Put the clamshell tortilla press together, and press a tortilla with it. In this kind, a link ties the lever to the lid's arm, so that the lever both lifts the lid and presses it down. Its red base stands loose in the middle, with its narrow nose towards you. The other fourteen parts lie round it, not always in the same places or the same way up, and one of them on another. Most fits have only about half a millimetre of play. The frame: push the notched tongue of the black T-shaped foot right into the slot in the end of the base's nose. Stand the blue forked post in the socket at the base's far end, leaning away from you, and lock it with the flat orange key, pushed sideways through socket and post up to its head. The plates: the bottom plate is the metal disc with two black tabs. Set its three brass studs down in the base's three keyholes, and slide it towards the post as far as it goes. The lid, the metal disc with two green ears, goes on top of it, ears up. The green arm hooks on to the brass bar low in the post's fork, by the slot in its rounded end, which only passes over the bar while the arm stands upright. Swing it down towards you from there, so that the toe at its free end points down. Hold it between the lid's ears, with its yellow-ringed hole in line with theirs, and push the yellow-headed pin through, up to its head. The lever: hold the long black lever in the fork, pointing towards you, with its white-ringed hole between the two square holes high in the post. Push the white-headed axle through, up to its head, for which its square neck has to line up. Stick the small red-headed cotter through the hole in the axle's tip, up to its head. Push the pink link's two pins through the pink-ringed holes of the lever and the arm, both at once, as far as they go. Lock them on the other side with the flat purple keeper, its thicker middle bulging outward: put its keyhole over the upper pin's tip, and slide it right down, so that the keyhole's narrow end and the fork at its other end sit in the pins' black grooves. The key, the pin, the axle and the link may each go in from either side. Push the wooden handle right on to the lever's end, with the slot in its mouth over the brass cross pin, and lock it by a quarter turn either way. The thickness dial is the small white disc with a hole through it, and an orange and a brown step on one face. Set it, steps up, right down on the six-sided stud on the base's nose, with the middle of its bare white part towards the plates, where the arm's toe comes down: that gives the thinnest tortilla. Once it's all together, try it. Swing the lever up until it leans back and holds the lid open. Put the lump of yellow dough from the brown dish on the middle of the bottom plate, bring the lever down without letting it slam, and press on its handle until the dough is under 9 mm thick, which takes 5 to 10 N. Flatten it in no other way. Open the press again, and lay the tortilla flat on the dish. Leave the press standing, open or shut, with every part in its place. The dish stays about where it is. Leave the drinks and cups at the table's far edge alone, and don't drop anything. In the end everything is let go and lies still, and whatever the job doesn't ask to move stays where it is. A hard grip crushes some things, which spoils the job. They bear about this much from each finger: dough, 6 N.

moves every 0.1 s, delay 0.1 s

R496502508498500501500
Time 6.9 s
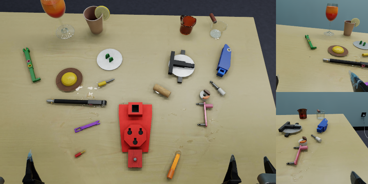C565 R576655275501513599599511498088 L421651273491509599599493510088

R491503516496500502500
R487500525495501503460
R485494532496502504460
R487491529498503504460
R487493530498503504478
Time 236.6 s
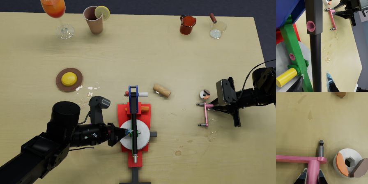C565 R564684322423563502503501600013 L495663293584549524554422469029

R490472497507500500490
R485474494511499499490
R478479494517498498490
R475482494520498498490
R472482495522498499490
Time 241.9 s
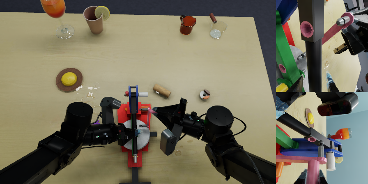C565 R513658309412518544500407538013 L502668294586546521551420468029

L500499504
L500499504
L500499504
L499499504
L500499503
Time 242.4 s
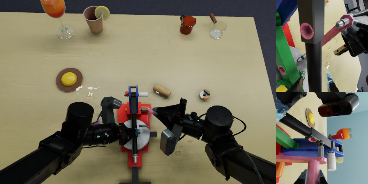C565 R513659308412519544500408538013 L502668294586546522551420468029

L500499502
hold
L500500500500500500471
L500500500500500500471
L500500500500500500483
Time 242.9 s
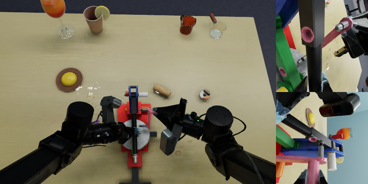C565 R513659309412519544500408538013 L502668295586546522551420469016

L500500500500500500486
L500500500500500500486
L500500500500500500486
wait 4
L500496498495500500490
L500492495489501500490
L500488493485501500490
L499487491483501500490
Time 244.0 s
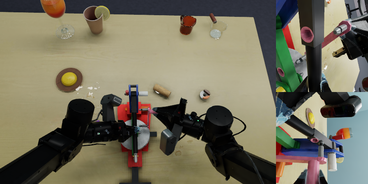C565 R513659309412519544500408538013 L502666295586548520552418474015

L499486491482501500490
L499485492482501500490
L499490494488500500490
L500496495494501499490
L500499497497501499490
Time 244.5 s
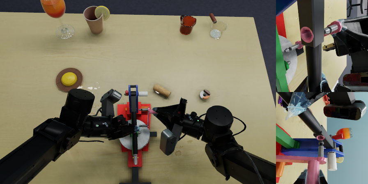C565 R513659309412519544500408538013 L502661293585551510552415491015

L500499497
L500499497
L500499497
L500499498
hold
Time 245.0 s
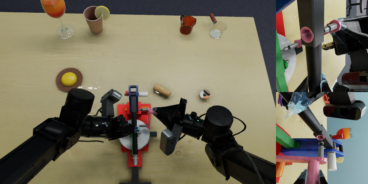C565 R513659309412519544500408538013 L502660293586551508551414492015

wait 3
R500500500500499500490
R500501500499499500490
R498501500
R497500500
R494500500
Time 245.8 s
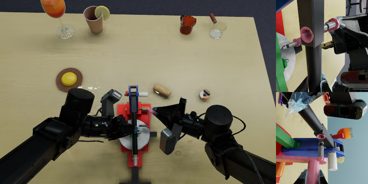C565 R513659309412519544499408539013 L502660293586550508551414493015

R492500500
R494500500
R495499501
R493499501
R493499501
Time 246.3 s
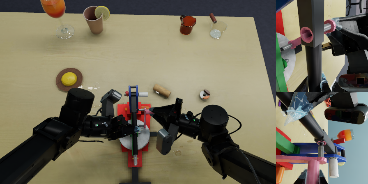C565 R510659309412519543499408539013 L502660293586550508551414493015

R493499500
R491499500
R492499500
R492499500
R491499500
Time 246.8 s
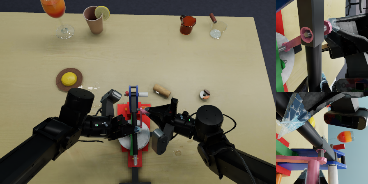C565 R507659309412519543499408539013 L502660293586550508551414493015

R493500500
R492499500
R490499499499500501490
R490499499
R491499498
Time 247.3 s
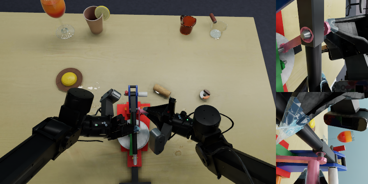C565 R506659309412520544499408539013 L502660293586550508551414493015

R492499498
R492499498
R493499498
R493499498
R493499498
R493499498
R493499498
R493499498
R494499498
R495499498
R497499498500500501490
R499499498
R499499499501501501490
R500499499
R499499498
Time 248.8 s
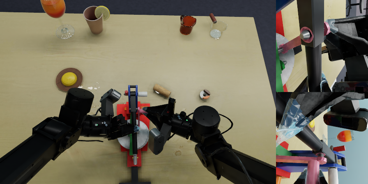C565 R505659309413519545500408539013 L502660293586550508551414493015

R498499498
R496499499
R495499499
R495499498
R494499498
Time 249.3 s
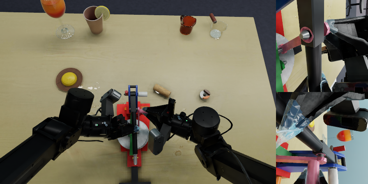C565 R505659309413519545500408539013 L502660293586550508551414493015

R494498498
R494498498
R494498498
R493498499
R493498499
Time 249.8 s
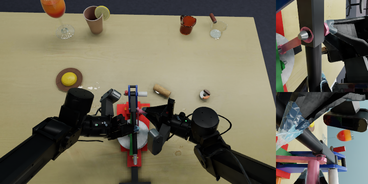C565 R505659309413519546500408539013 L502660293586550508551414493015

R493499499
R494499498
R494498498
R494498498
R494498498
R495498498
R495499498
R494498498
R495498498
R495498498
R495498498
R495498498
R495498498
R495498498
R495498498
R496498499
R497499499
R498499499
R499499499
hold
R498499499
R497499499500498501490
R496498498
R496499498
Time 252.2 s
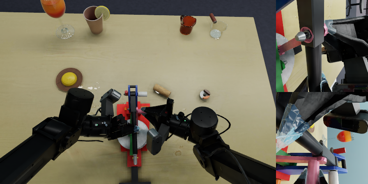C565 R504659309413519545500408539013 L502660293586550508551414493015

R496499498
R496499497
R496498497
R495498497
R495497498
R495498499
R495499499
R495499499
R495499498
R495499497
R495498497
R495498497
R495498498
R496498498
R495498498
R495499498
R495498498
R495498498
R495498498
R495498498
R495498498
R495498498
R495499498
R496499498 L499500500
R495498498 L499500501
R495498498 L499500500500500500514
R495498498 L499500500500500500513
R495498498 L499501501500500501511
R497499498 L497501508502497502500
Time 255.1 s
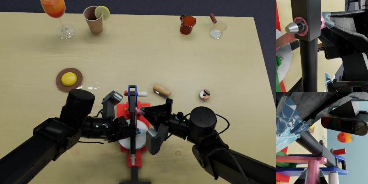C565 R503659309413519545500408539013 L503660291587550505550414493025

R498499498 L497500509503497502500
R498499498 L497500509503497501500
R498499498 L495499507502497501500
R498499498 L493497504
R499499498 L487493501
